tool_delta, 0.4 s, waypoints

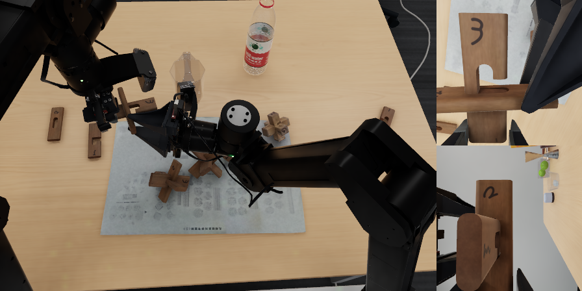R -131 521 314, -98 -10 15, -11 99 -6, 29. L -177 511 335, 12 99 2, 33 -2 -94, 28. Camera 704, 3 88 47, 100 -3 0

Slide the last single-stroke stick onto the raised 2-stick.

R503501478499502500517 L500499500500500500472
